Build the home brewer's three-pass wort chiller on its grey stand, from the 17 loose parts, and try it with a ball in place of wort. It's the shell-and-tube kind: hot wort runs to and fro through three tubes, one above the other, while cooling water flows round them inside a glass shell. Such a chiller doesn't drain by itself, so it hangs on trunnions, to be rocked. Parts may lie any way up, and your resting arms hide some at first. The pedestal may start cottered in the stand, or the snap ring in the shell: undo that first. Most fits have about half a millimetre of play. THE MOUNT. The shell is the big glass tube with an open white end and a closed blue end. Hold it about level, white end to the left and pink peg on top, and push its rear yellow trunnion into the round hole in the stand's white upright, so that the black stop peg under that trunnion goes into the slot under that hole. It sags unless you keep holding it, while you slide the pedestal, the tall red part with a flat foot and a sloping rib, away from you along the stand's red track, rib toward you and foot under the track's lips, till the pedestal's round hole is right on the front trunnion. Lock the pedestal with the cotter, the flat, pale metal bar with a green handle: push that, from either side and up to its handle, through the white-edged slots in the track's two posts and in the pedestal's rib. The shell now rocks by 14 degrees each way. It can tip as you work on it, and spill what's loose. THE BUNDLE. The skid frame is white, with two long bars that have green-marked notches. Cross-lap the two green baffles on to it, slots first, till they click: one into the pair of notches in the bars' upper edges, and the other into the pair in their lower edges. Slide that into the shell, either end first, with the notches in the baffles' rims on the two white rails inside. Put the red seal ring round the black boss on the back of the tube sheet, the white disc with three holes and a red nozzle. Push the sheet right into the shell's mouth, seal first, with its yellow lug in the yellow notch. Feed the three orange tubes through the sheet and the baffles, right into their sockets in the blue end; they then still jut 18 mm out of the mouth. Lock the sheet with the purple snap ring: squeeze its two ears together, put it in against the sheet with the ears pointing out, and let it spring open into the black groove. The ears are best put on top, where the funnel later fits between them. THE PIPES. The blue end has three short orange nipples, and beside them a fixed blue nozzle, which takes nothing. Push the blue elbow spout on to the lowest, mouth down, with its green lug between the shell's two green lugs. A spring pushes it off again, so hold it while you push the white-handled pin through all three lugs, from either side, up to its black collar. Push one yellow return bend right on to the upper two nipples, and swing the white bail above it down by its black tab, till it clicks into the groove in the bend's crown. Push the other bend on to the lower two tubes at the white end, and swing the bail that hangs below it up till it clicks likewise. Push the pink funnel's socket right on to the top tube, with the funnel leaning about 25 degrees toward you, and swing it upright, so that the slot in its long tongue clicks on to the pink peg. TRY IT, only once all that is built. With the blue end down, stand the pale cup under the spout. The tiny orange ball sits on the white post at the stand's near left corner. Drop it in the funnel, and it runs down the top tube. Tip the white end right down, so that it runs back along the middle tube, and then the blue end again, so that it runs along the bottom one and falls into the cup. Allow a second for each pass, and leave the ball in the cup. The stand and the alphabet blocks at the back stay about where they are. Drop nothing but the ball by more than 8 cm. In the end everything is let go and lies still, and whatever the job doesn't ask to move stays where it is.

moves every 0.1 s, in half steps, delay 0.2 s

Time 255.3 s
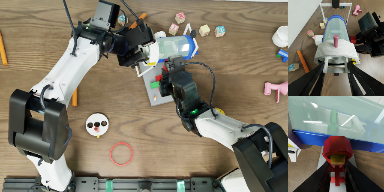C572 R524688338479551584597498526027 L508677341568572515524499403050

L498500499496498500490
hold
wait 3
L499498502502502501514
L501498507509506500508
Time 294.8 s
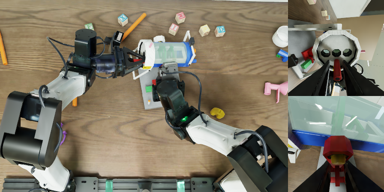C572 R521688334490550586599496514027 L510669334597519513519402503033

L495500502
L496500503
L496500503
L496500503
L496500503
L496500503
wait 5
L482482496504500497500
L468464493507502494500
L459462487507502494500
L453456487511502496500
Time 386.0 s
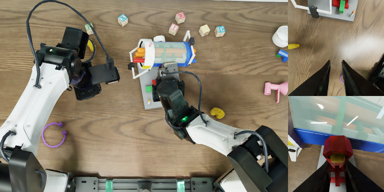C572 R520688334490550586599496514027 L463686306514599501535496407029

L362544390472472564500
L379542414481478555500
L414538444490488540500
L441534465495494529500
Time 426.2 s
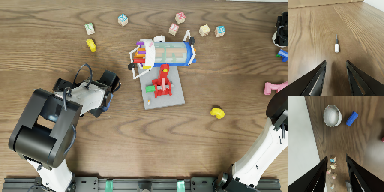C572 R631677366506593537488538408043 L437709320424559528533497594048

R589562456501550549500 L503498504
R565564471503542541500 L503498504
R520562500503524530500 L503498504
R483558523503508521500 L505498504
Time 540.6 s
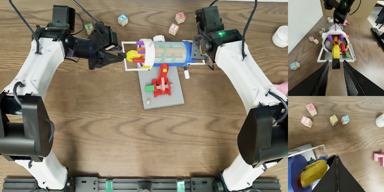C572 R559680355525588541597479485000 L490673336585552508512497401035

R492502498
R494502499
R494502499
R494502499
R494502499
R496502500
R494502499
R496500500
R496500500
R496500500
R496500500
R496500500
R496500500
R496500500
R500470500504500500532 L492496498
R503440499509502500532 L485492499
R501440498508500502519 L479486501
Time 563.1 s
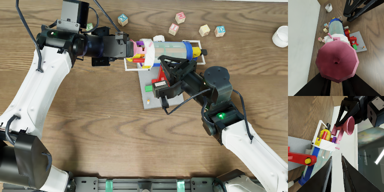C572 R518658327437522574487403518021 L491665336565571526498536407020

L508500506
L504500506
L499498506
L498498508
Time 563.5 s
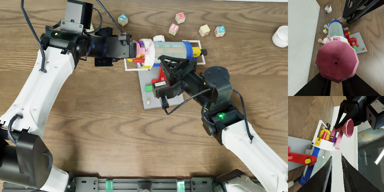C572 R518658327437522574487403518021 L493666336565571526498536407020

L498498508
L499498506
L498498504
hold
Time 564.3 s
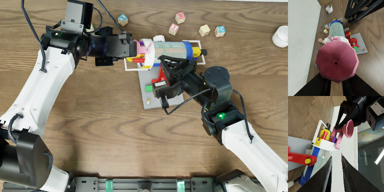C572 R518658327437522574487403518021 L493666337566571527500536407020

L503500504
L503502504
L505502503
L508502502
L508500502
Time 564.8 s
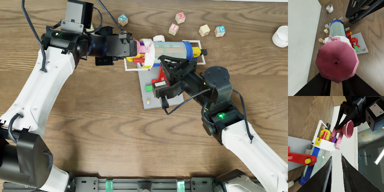C572 R518658327437522574487403518021 L493666338565571527500536407020

L508500502
L507500503
L505500503
L504498502
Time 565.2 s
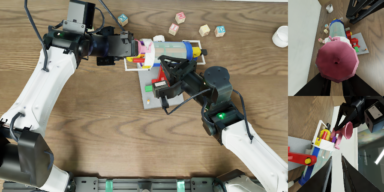C572 R518658327437522574487403518021 L494666338565571527500536407020

L504498502
hold
L504498502
hold
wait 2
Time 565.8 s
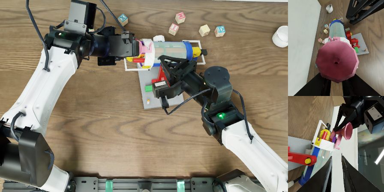C572 R518658327437522574487403518021 L495667338565571527500536407020

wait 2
L504498502
L505498503
L507498503
L507498503503498499490
L508496502
L509500500
L507500499
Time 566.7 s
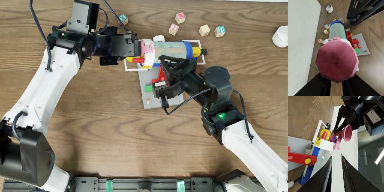C572 R518658327437522574487403518021 L496667338565571528500536407020

L507500499
L507500499
L506500501
L506500501
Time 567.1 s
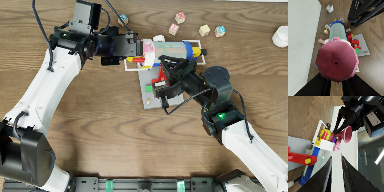C572 R518658327437522574487403518021 L497667338565571528501536407020

L507500499
L507500499
L506500501
L504500500
L504500500
L507500499
L504500500
L504500500
L505500498
L505500498
L505500498
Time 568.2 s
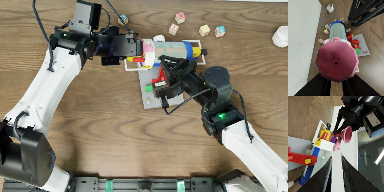C572 R518658327437522574487403518021 L497667338565571528501536407020

L499488502495500496490
L494476504491500491490
L496474505486500491490
L498476504485500490490
L501476503485500489490
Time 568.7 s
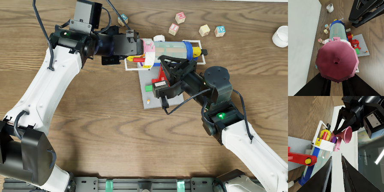C572 R518658327437522574487403518021 L497667338564572526501533406020

L501476503485498489490
L499476502485498489490
L499476502484498488490
L501476503485498486490
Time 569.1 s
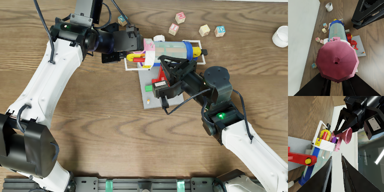C572 R518658327437522574487403518021 L497666338564573521504525403020

L501476503485498486490
L498476504484498488490
L498474504484498488490
L500474504485496486490
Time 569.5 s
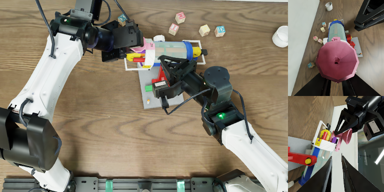C572 R518658327437522574487403518021 L497666338565574516506516401020

L499474506486496487490
L498476504484496488490
L498476504484496488490
L498476504485496486490
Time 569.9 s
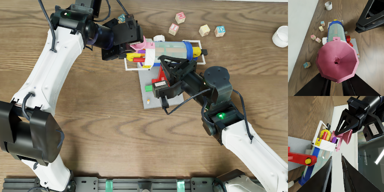C572 R518658327437522574487403518021 L497665338566574511508508401020

L498476504485496486490
L498476504485496486490
L498474504486496487490
L498474504486496487490
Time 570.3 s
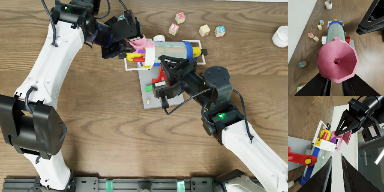C572 R518658327437522574487403518021 L498665338567574506511499401020

L498474504486496487490
L503486504491498491490
L505498503495500496490
L503498504
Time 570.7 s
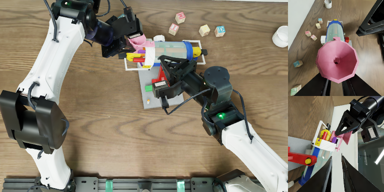C572 R518658327437522574487403518021 L498665337567574503512492401020

L500498504495498496490
L500498504495498496490
L500498504495498496490
L500498504495498496490
L500498504495498496490
L500498504
L500498504
L500498504
L500498504
L500498504
L500498504
L500498504
L500498504497498496514
L500498504497498496511
L500498504497498496508
L499492497
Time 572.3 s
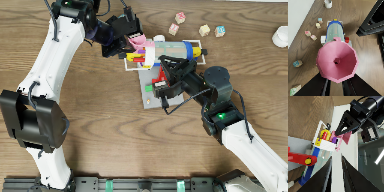C572 R518658327437522574487403518021 L498666338567574502513491401030

L499486497
L497488496
L498490495
L498492495
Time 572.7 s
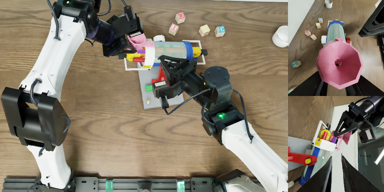C572 R518658327437522574487403518021 L499666339568573502513490401030

L500492496
L500492496
L499494497
L499492497
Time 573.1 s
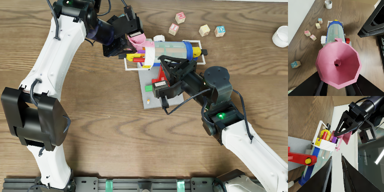C572 R518658327437522574487403518021 L499666338568573501513490401030

L499494497
L499494497
L498494499
L498494499
L499494497
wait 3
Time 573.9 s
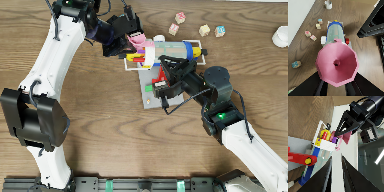C572 R518658327437522574487403518021 L499665338568573502513491401030

L500504500
L500504500
L500504500
L500504500
L500504500
L500504500
R518488480503498499540 L487484498505502498500
R537478460505496498540 L475462497512502499500
R569456500499516511540 L470460497512502497500
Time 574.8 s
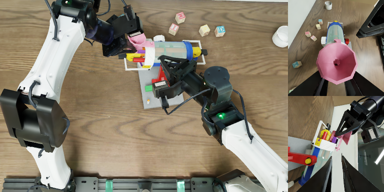C572 R518658327437523574487403519043 L498664338568573502512491401030

R591436552492538525540 L472462502512500497500
R607448595484550539528 L479470503510500498500
R617446618485556550509 L481480502505500498500
R630466617486558558500 L480482504
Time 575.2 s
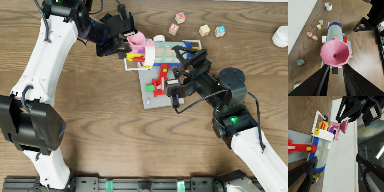C572 R531653331447522582497403524100 L494661336568573504512494401030

R636482611484558561500 L479478503505500498500
R641502600485554564500 L479478503507500499500
R643514595487552565500 L480478504508502497500
R646528580489550566500 L480478504508500497500
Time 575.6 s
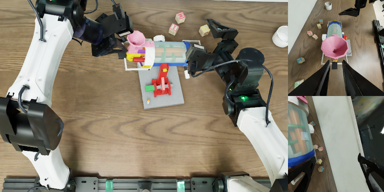C572 R551652350469518593531409528100 L491660336568573503512493401030

R647536572491548565500 L479478503506500496500
R653538560496546564500 L480482500503500499500
R657542552499544564500 L482484496502500501500
R657548537502544561500 L498486486500496504500
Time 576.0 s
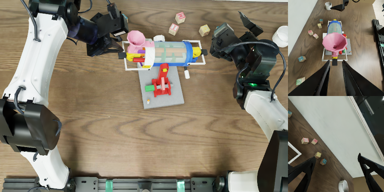C572 R574661363489518598564426521100 L488659335568573503512493401030

R657550528505542560500 L510490474495492506500
R657556515507542561500 L525502443487482518500
R658558507509542560500 L539522419478474527500
R656562494512542559500 L547560420478464532500
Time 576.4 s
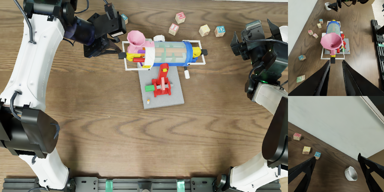C572 R599671368508518598585448503100 L489656331567574504514493401030

R655564487515542558500 L542590436482456533500
R652566475516540554500 L529608448483448532500
R651568467519540553500 L521612452484446530500
R627564480516534545500 L514614447491438524500
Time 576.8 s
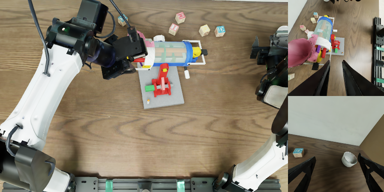C572 R624684366525518595595474480100 L500664317556582508525492403030

R603560498516526536500 L512618437498432519500
R550550521510514525500 L504616444498434513500
R508546535504504515500 L498610462498438508500
R496526527501500507500 L492602494493450510500
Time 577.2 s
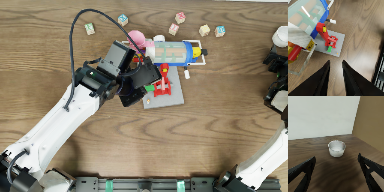C572 R641696364536519591593495465100 L508681305548585520545495411030

R497506521 L491596509490464513500
R506494512 L490570517492476512500
R509494509 L488556507492484512500
R510496507 L488536503495488511500
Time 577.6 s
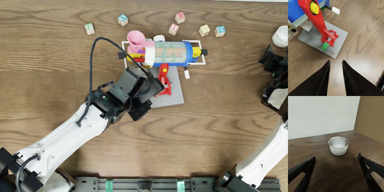C572 R639699367534521592594497466100 L510692305544586526559494419030

R510496507 L489530504498490508500
R507498503 L491528505498492508500
R504504502 L490528502498492508500
R503504499 L491526500497494507500
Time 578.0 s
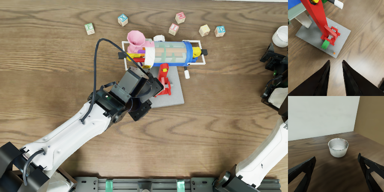C572 R640698368535519592594497465100 L509693305542587526561495421030

L493518501497496505500
L497508501
hold
hold
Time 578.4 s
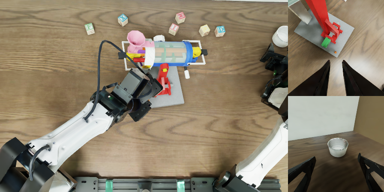C572 R640699368535520592594498465100 L508697305538589526563496422030

hold
R510504516
R518510533
R522514546
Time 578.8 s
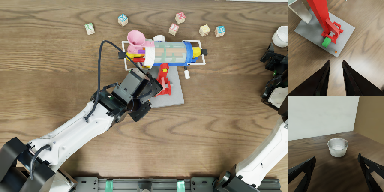C572 R641699368535520592594498465100 L508697305538589526563496423030

R522518552
R516516554
R512510554
R505508545
